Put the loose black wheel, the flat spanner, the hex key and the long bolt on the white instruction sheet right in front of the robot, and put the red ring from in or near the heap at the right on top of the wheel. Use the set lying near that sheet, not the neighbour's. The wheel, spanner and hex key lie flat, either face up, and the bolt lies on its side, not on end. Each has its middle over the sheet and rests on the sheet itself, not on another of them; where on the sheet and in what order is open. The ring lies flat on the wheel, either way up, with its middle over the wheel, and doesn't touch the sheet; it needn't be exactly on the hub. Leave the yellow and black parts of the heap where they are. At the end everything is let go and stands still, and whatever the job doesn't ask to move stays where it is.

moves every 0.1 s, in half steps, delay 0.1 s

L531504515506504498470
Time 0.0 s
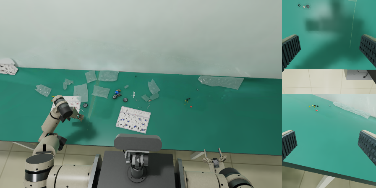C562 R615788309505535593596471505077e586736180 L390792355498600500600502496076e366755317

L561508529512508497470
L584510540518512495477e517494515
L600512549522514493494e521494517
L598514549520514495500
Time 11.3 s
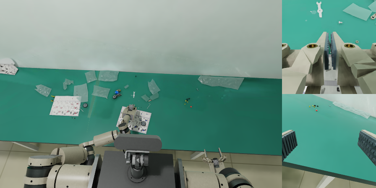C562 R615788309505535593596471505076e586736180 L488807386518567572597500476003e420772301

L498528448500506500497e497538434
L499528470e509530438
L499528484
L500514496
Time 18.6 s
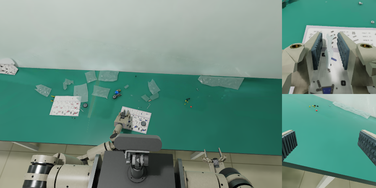C562 R615788309505535593596471505076e586736180 L475812382515561578598500481021e414782284

L514472501e530496489
L530454501500502498500
L568456507498516500500
L597468510496526500500
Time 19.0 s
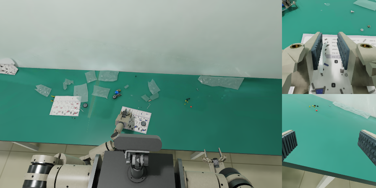C562 R615788309505535593596471505076e586736180 L483806382519562576597500475021e419779286

L605480515498528500500
L607494517498528502500
L593502520498524502500
L581508520498522500500
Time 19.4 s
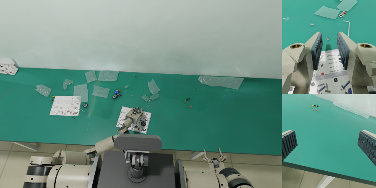C562 R615788309505535593596471505076e586736180 L505804385534564569590500456021e427772295

L557514521498516500500
L539514524500508500500e510470536
L519506513e503482524
L502498504
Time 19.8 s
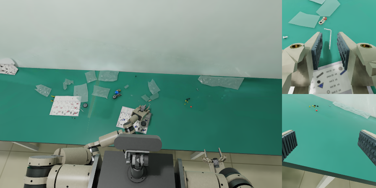C562 R615788309505535593596471505076e586736180 L514807389539564566586500449021e430766302

hold
hold
L513516525
L526532549
L518526535
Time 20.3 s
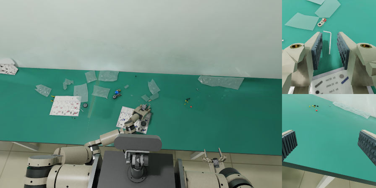C562 R615788309505535593596471505076e586736180 L517811394539564566586500449021e432763304

L507514514
L502510506
L500506502
hold
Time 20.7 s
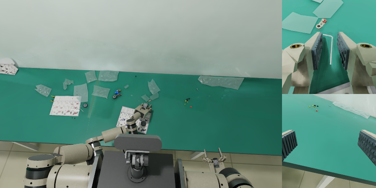C562 R615788309505535593596471505076e586736180 L518814396539564566586500449021e434759308

L500502500
hold
hold
hold
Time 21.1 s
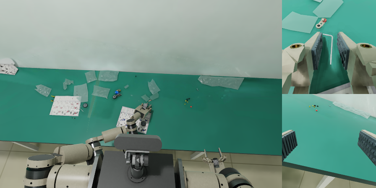C562 R615788309505535593596471505076e586736180 L518814396539564566586500449021e434759308

hold
L500500500500500500479
L500500500500500500479
L500500500500500500489
L500500500500500500491
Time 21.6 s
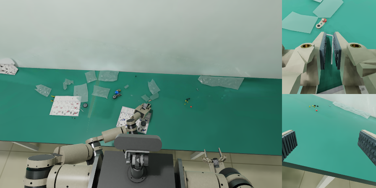C562 R615788309505535593596471505076e586736180 L518814396539564566586500449010e433759307

L500500500500500500491
L500500500500500500491
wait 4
L498496498
L494494494
L489494488
L487492487
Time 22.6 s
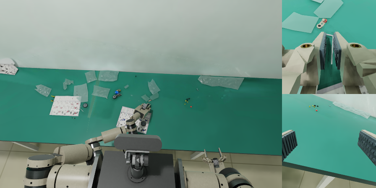C562 R615788309505535593596471505076e586736180 L517813395539564566586500449010e431762306

L475490473
L462486460
L458492452
L456498450
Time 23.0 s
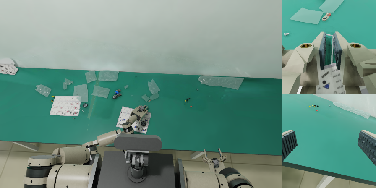C562 R615788309505535593596471505076e586736180 L510810387539564566586500449010e425770301

L456504450
L456508450e471542443
L466514464e487532445
L477520475
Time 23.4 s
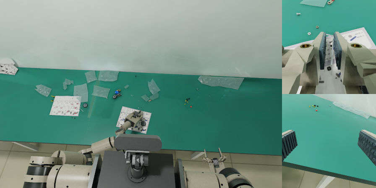C562 R615788309505535593596471505076e586736180 L501811377539564566586500449010e418777293

L489512488
L498504496
hold
hold
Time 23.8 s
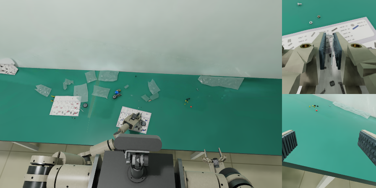C562 R615788309505535593596471505076e587738181 L500813376539564566586500449010e417779290

hold
R494506534500500500460 L500500500500500500514
R487514571500500500460 L500500500500500500511
R479514599502498500460 L500496500500500500508
R475516617502498500469 L500494500e513502485
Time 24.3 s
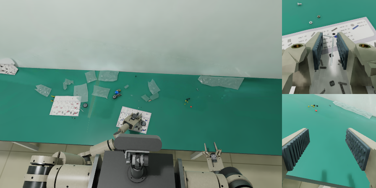C562 R613791323506536593596472505034e600751189 L499812376539564566586500449020e417779289

R474520623488500507484 L488472505e511500487
R472520625474502511493 L476452507
R466520626467502514500e599610744 L447450518500494500500
R466516630467502514500e550576758 L419456528500486500500
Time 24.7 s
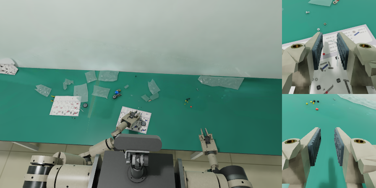C562 R608799348506554584598481505019e622774223 L493804378537564567587500451020e417780289

R472510629469502513500 L409468532500482500500
R478512625469506515500 L407478532500478500500
R481514617471506513500 L415484530502478500500
R483516605473504513500e497456652 L425490525500482500500
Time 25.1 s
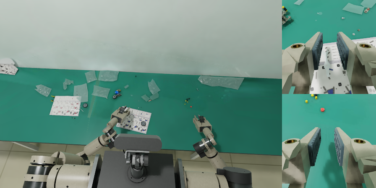C562 R603804374501574567600493505019e624779268 L473798385527564572594500465020e412780290

R488516581478504511500e507454610 L439496519500486500500
R497514558484504507500 L455496516500490500500
R497508528492502504500 L476498507
R500498506 L496498502
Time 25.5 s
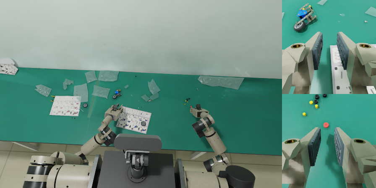C562 R601807387498582557600500503019e623773288 L463798388521565573596500473020e410781290

hold
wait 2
R495518528
R493534554
R496528534
